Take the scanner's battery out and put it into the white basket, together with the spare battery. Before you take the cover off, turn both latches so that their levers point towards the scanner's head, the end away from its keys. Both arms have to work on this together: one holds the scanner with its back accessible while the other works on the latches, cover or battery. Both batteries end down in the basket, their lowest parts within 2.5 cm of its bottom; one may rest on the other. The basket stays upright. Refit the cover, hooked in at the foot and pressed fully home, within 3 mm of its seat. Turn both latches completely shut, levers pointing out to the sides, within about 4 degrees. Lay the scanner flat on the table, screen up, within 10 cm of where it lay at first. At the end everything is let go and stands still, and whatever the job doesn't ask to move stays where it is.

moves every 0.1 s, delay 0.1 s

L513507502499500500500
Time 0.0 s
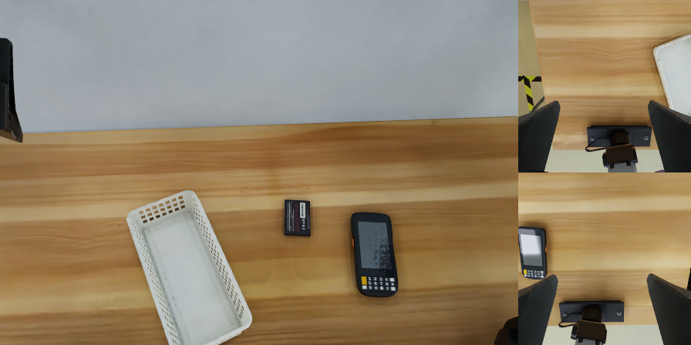C557 R604605342499588548600499505087 L418603331496588548600500507087

L526515504498501500500
L535520504497500500500
L525511500
L524509499500496501500
L526511501501496501500
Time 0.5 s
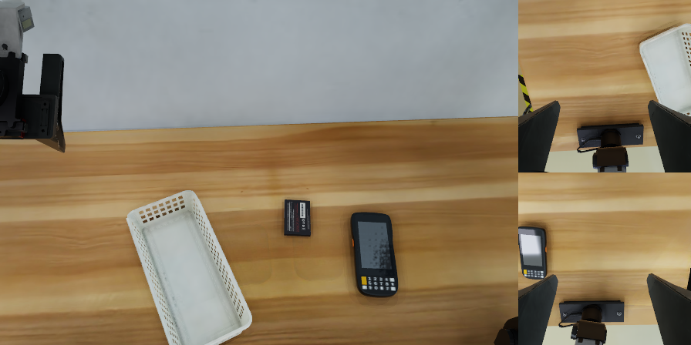C557 R604605342499588548600499505087 L429610333499590543600500502087

L533516502500497500500
L523511501500496500500
L523511501499495501500
L526513503500495501500
L533519504498497501500
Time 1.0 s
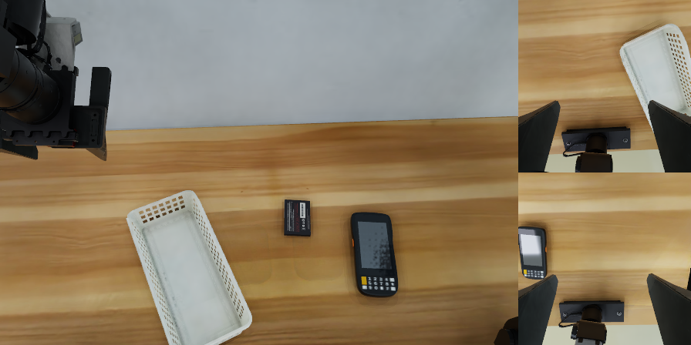C557 R604605342499588548600499505087 L442616334499591541600500500087

L522516503498496501500
L523517505498496501494
L526518506498496501494
L534522506497497501500
L524518504498496501500
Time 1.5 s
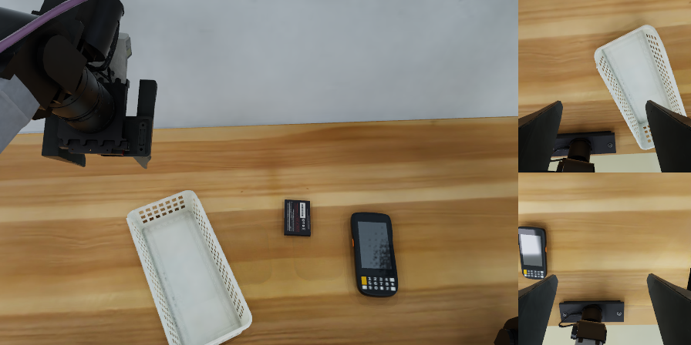C557 R604605342499588548600499505087 L455622335500592539600501499082

L524518505498496501500
L526518506498496501500
L534522507498497501500
L525517505498497501500
L525515505499497500500
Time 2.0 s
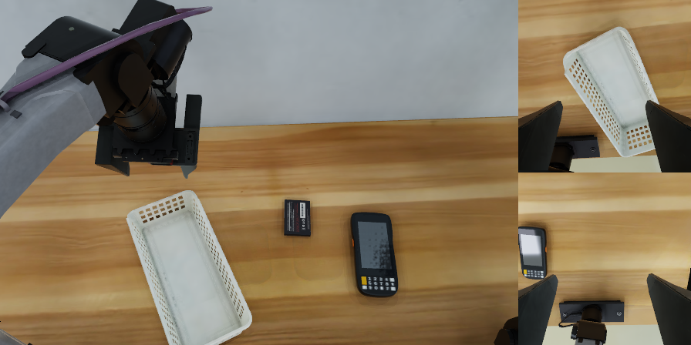C557 R604605342499588548600499505087 L468631336499594534600501499082

L527516507499497500500
L535519508
L527514507
L528510509501497500495
L531509512501497499495
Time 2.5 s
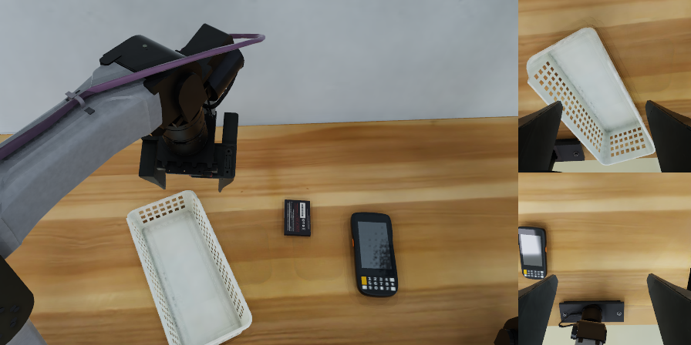C557 R604605342499588548600499505087 L479639336498596529600502498081

L538513513501498499500
L529510510
L529510509501498499500
L533509511501498499500
L540514512
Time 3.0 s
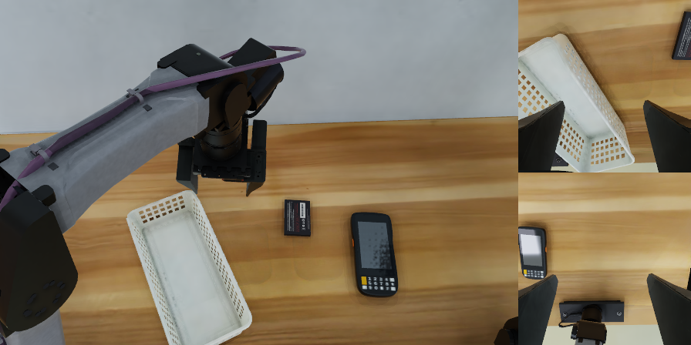C557 R604605342499588548600499505087 L491646338498596526600503498077

L530512508
L529512508500498499500
L533510511501498499500
L539514511500499499500
L529513505
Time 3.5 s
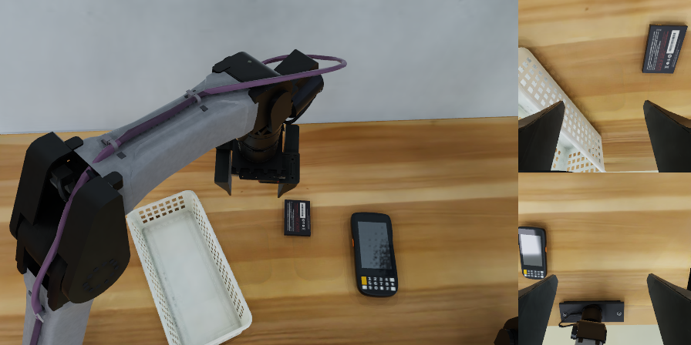C557 R604605342499588548600499505087 L504653341498597524600502497077

L529514505499499499495
L531512507499499499495
L535513508
L532514504498499499500
L521508502
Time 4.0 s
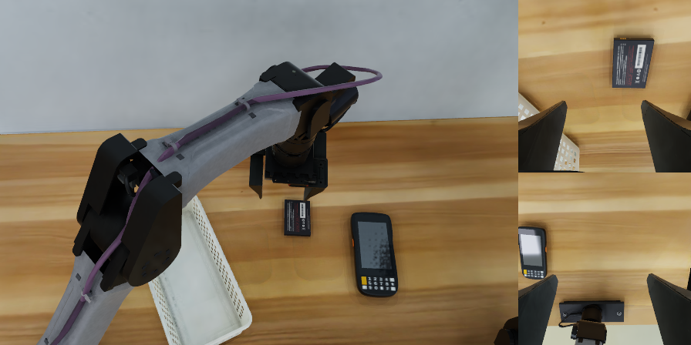C557 R604605342499588548600499505087 L516660343498597522600503496073

L515508503
L512508504
L512510503
L512511503
L512509503
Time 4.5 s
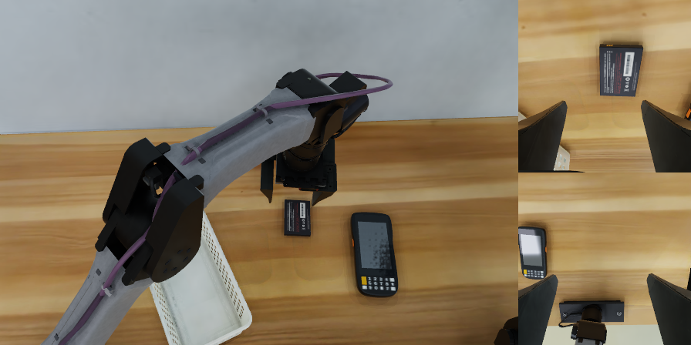C557 R604605342499588548600499505087 L520664344496598520600504497073

L512507503
L512507503
L512507503500500497500
L511506503
L510504502
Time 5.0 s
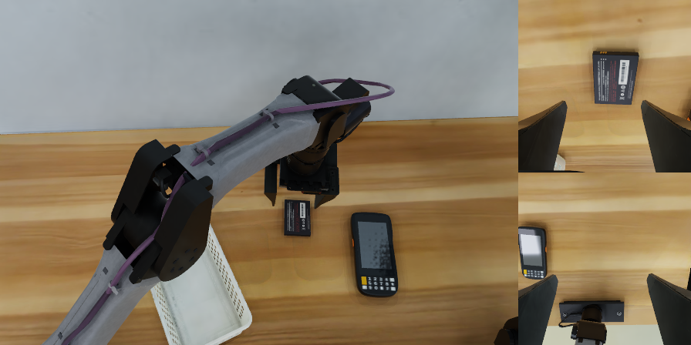C557 R604605342499588548600499505087 L521667344496598520600504497073

L509502502
L509500502
L508500502
L508500502
L507501501
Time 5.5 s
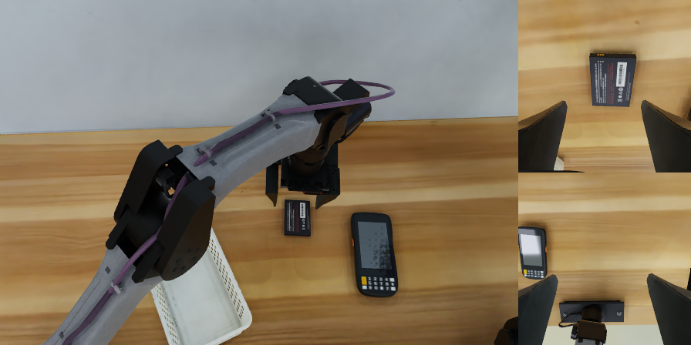C557 R604605342499588548600499505087 L522668345497598520600504497073

L506501501
L504501500
L502500500
hold
hold
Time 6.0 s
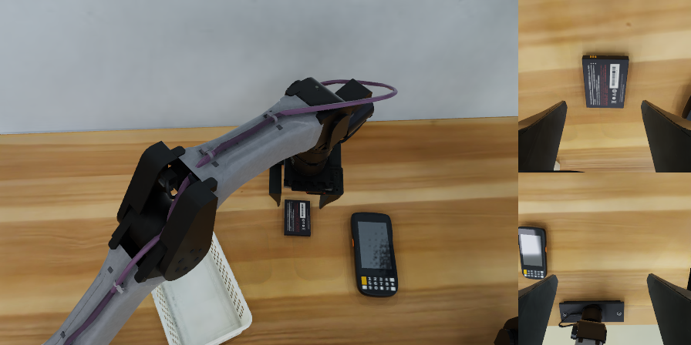C557 R604605342499588548600499505087 L524668345498598520600502497073

hold
L500501498
L501503496
L500505493
L497508490
L495510491
L495510494500501501500
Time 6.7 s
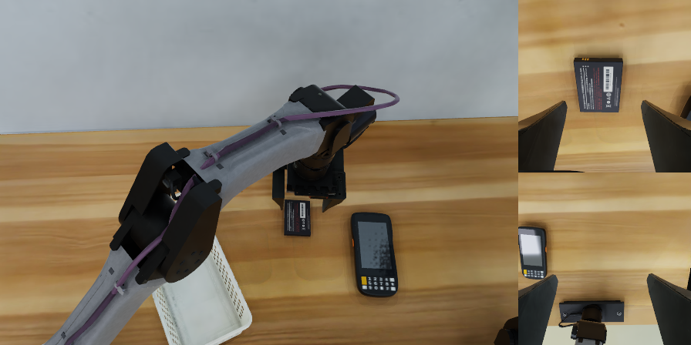C557 R604605342499588548600499505087 L525671344499598520600501497073

L494509496
L494505496
L494501496
L495497497
L495497497
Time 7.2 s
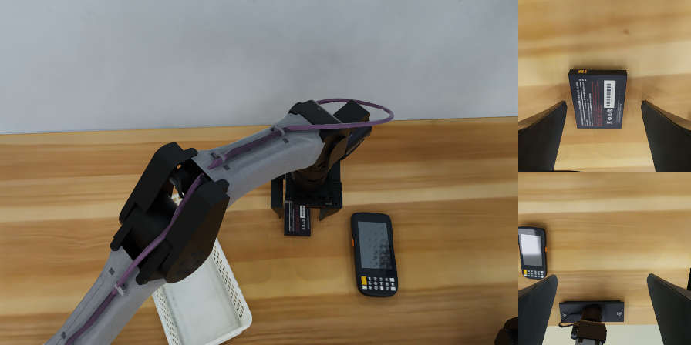C557 R604605342499588548600499505087 L525678343499598520600502497073

L496497498
L495499497
L495501497
L494501497
L494500496
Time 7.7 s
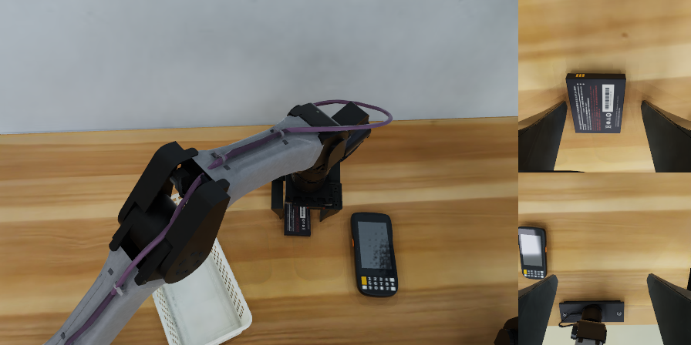C557 R604605342499588548600499505087 L525679344500598521600501497073

L493500496
L493500496
L493500496
L493500496
L493500496
L494500497
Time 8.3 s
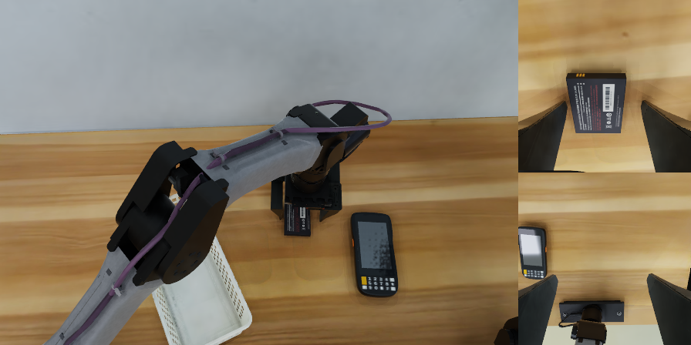C557 R604605342499588548600499505087 L525679343500598521600500497073

L496500498
L497500499
L497500500
L498500500
hold
L499500501500501501460
L499500501500501501460
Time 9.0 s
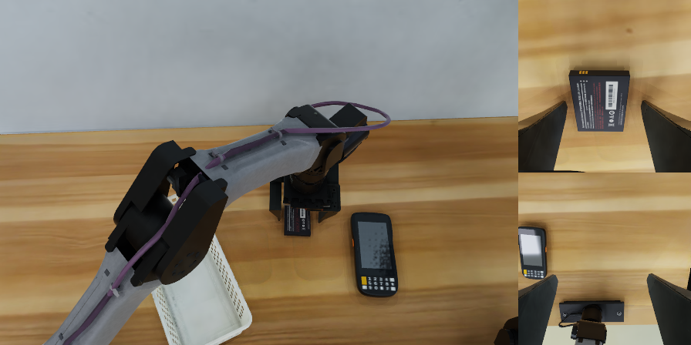C557 R604605342499588548600499505087 L525679343500598521600501496064

L499500502500500501460
L500500502500500500460
L501500502500499500460
L501500502500499500460
L501500502
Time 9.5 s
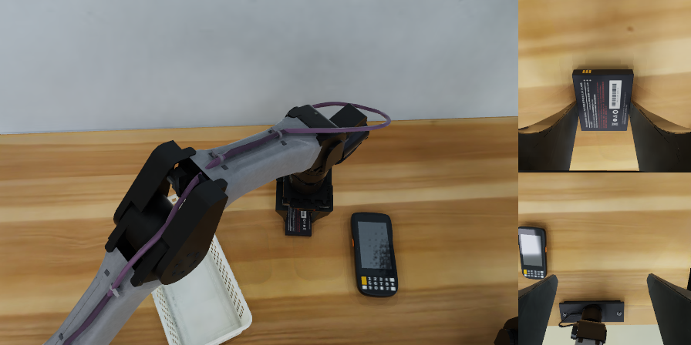C557 R604605342499588548600499505087 L524679342499598520600502495049

L503500503
L503500503
L503500503
L503500502
L502500501
hold
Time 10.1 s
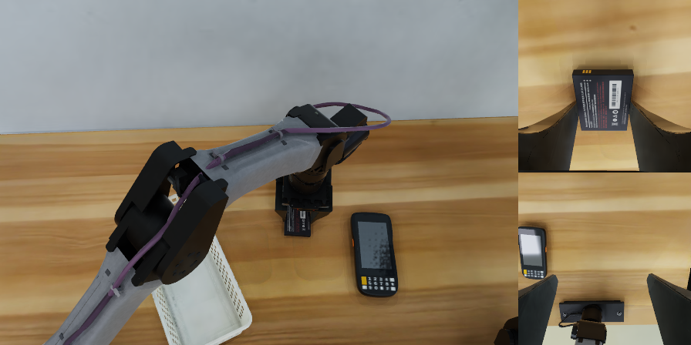C557 R604605342499588548600499505087 L524679342499598520600502495049

R490511498496501500500 L500489500
R481523495493501500500 L500478500
R474532493490502500500 L501468501
R482520495494504500500 L503474503
R482518495495505500500 L499471501502498498490
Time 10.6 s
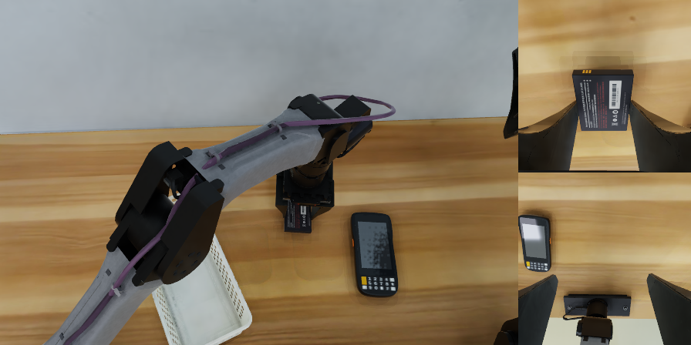C557 R598613340497592538600500508087 L524673342498598519600503495049

R479521495495506499500 L493466498500497498490
R473529492492505499500 L490457497500496498490
R482519495495505500500 L496460501503497495490
R483520496495506500500 L491458501503495494490
R479525497494506500500 L481455497502493494490
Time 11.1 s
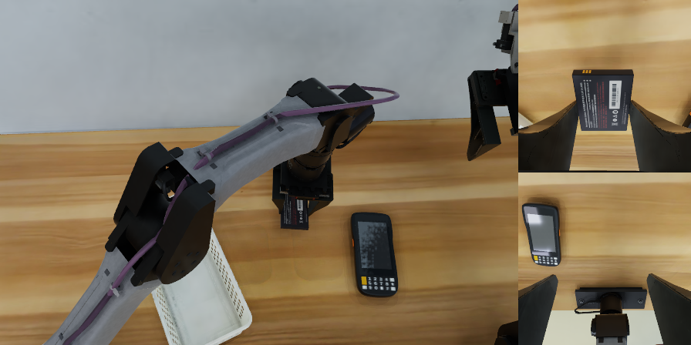C557 R589622337499596529600500505087 L521666340494599516600506497049

R473532494491505499500 L474450493500492494490
R480524496493505499500 L479459494500493495490
R481524496493506499500 L476470489499492495490
R478526497493506500500 L470481484497491496490
R473533495490505500500 L462482480495490496490
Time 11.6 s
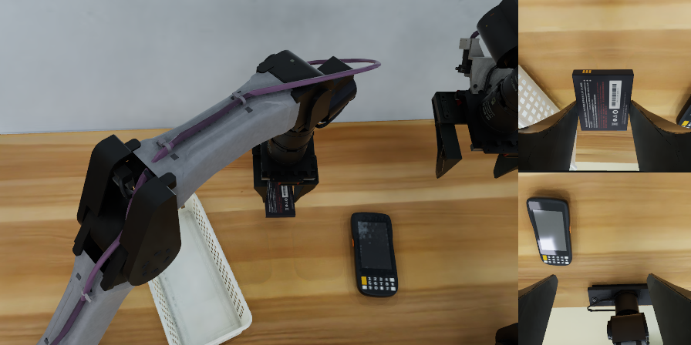C557 R580632335500598519600499503087 L511655339494599515600505506049

R480525496492504500500 L474481488498491494490
R479524495492505500500 L474482488498491493490
R475526495493505501500 L471487484497491494490
R469533493490504500500 L463489480495489495490
R477526493492504500500 L473489485497491495490
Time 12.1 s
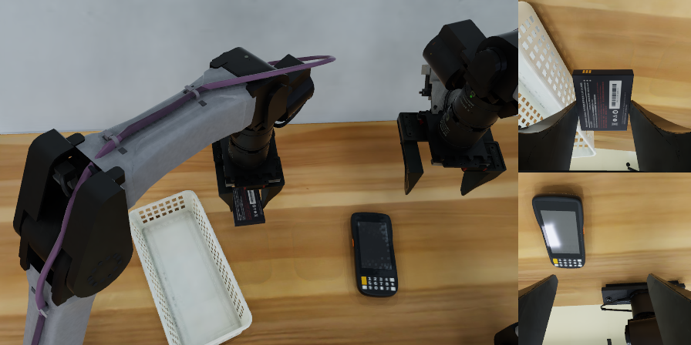C557 R572643334502600507600498500087 L497652334492599509598506518049

R477525493492505501500 L474489485498491494490
R474526494492505502500 L471491482497491494490
R471530492490504501500 L466491480496490495490
R476525492491504501500 L474491486498491495490
R483520493494504501500 L479492486498493494490
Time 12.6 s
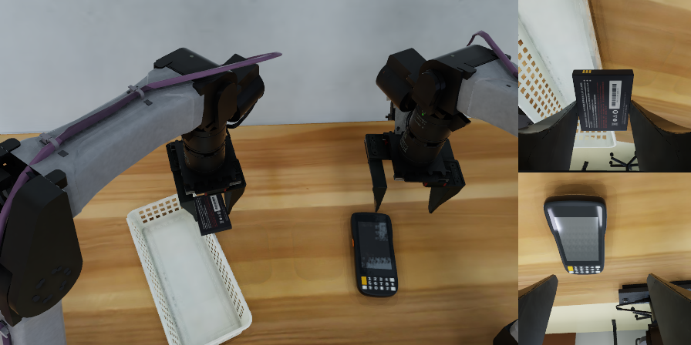C557 R563655332504600495600496498087 L483651330493600504595506530049

R488516496497503502500 L482494486498494495490
R490516495497502501500 L483494486498494495490
R492515495497502501500 L486494488499495495490
R492513495497501501500 L488494488499496495490
R493511496497501501500 L490495489499497495490
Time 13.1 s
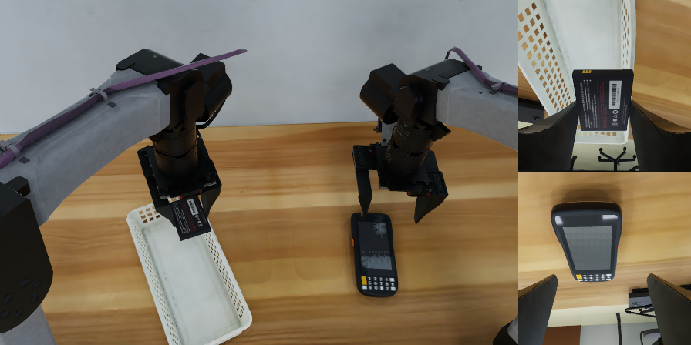C557 R559660331503600491600497496087 L475650327493600501593506537049

R493510496 L492495489499497496490
R494509496 L492495490499498496490
R494509496 L492495490499498496490
R494509497 L492495489499498496490
R495507497 L495495490500499496490
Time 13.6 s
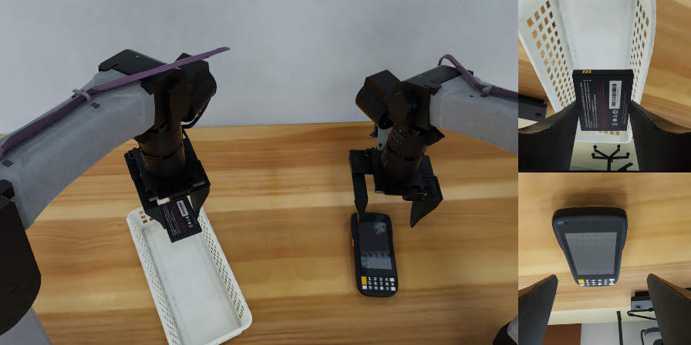C557 R558663330503599490600497496087 L472650327494600500591506541049

R496505497 L498496491500500496490
R496504497 L499496491500500496490
R496504497 L499496491499500496490
R496504497 L499496491499500496490
R497503497 L500496492500500496490
